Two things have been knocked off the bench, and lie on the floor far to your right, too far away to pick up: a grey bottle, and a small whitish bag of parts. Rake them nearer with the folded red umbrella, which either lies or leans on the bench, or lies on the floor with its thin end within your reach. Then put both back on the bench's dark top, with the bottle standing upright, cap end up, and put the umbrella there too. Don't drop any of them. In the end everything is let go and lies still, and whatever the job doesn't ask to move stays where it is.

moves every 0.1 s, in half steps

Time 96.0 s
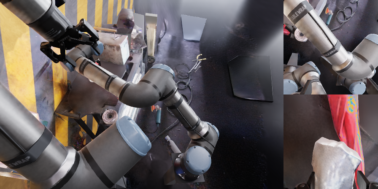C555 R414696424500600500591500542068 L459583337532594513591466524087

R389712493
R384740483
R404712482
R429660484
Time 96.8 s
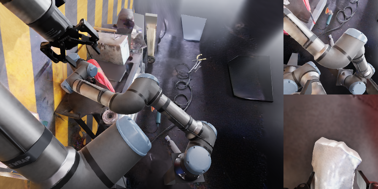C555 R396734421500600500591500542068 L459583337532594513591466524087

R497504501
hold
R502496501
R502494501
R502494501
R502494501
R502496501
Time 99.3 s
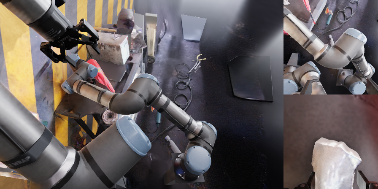C555 R395735421500600500591500542068 L459583337532594513591466524087

R500512500
R501514498
R501516498
R501516498
R500500500
R500500500
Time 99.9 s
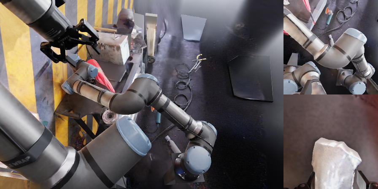C555 R395736421500600500591500542068 L459583337532594513591466524087

hold
hold
hold
R500504500
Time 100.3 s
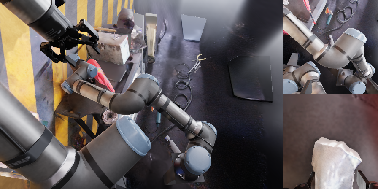C555 R395735421500600500591500542068 L459583337532594513591466524087

R500506500
R500504500
hold
hold
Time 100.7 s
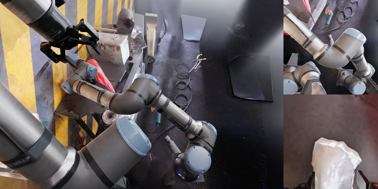C555 R395735421500600500591500542068 L459583337532594513591466524087

hold
R501502498502500501519
R501500498502500501519
R501500498502500501519
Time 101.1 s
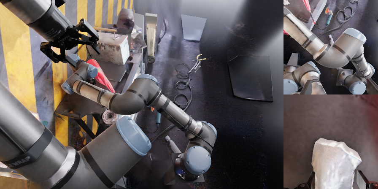C555 R395736421500600500591500542068 L459583337532594513591466524087

R500496500502500501519
R500496500500500500519
R497492501499500502505
R497492501
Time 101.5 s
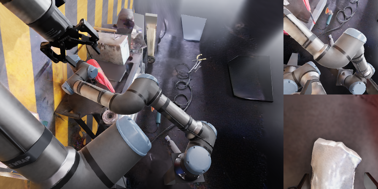C555 R396736421500600500591500542086 L459583337532594513591466524087

R498492499
R500496500
hold
hold
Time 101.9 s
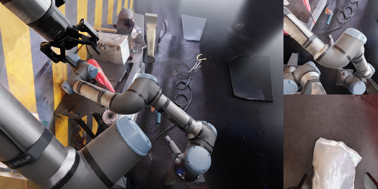C555 R395735421499600500591501542086 L459583337532594513591466524087

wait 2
R502456501
R502410501
R525374502501494498500
R545352504501488498500
R582358507503480499500
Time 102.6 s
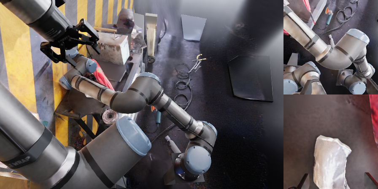C555 R398723421500600500590500544086 L459583337532594513591466524087

R613370510502472501500
R636384512500468500500
R651394511500464500500
R617422508500472500500
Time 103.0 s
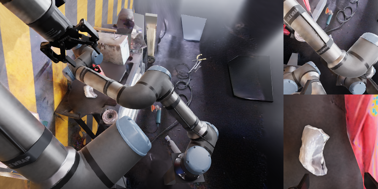C555 R412707423500600500584500555086 L459583337532594513591466524087

R621426509500472500500
R624424508500470500500
R638418510500468500500
R649410510500464500500
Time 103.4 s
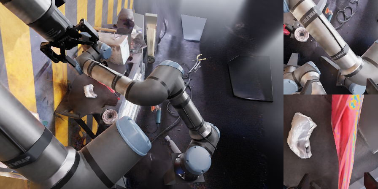C555 R427698424499600500576500565086 L459583337532594513591466524087

R655406512500462500500
R621430509500470500500
R621428509500470500500
R624426508500470500500
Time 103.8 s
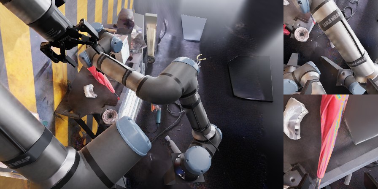C555 R444687426499600500567501575086 L459583337532594513591466524087

R638418510498468499500
R649412510498464499500
R656408510498462499500
R661406511500462500500
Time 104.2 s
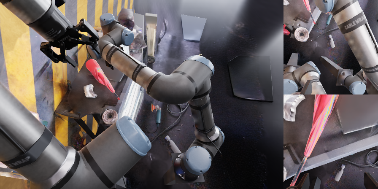C555 R458678427499600500557501582086 L459583337532594513591466524087

R623428507500470500500
R623428507500472500500
R624426508501470498500
R638418510501468498500
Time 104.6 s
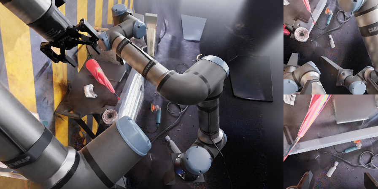C555 R476667428499600500544501590086 L459583337532594513591466524087

R648412512501464498500
R655408512500462500500
R620428510500470500500
R620426510500470500500
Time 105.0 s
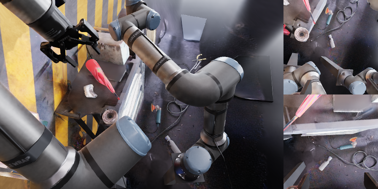C555 R492658430500600500532500595086 L459583337532594513591466524087

R623424510500470500500
R598440508500476500500
R570456506500484500500
R541474503500490500500
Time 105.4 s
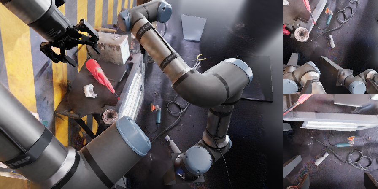C555 R506649431499600500521500598086 L459583337532594513591466524087

R521488502
R509496501
hold
hold
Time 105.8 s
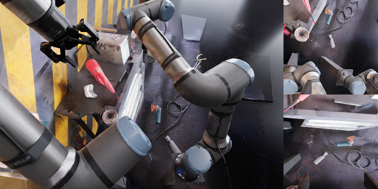C555 R507648431499600500519500598086 L459583337532594513591466524087

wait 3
R529506503499504497500
R609522505499512497500
R716546500498522492500
R702542500499520494500
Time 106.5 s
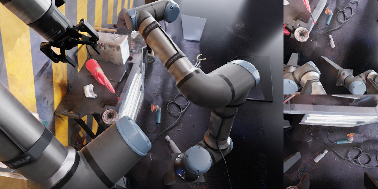C555 R518650432501600499523500597086 L459583337532594513591466524087

R776562479498528492500
R715548477499522494500
R760564452498528492500
R699550457497522493500
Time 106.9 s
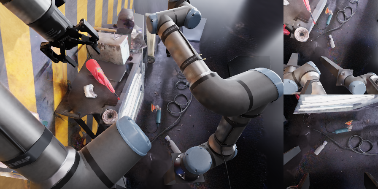C555 R547657429503600499533500594086 L459583337532594513591466524087

R716558439497524493500
R685552438497520493500
R639540450498514496500
R591526464499510497500
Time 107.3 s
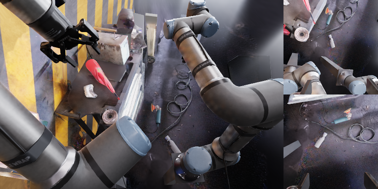C555 R570662423506600497541500591086 L459583337532594513591466524087

R549514480
R524508489
R511504495
R507502497
